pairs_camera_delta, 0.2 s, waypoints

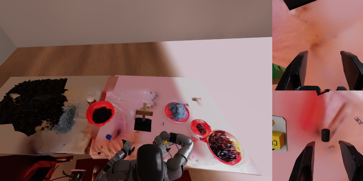R 153 448 981, -1 65 76, -86 39 -34, 34. L -34 438 1004, 52 -8 85, 77 47 -42, 45. Camera 1077, 1 -65 -76

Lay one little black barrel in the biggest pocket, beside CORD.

R: position x=-1 y=+13 z=+17 rotation rx=+0.2 ry=+0.3 rz=+0.0 grip=+1 | L: position x=+0 y=+0 z=+0 rotation rx=+0.0 ry=-0.1 rz=+0.1 grip=+1
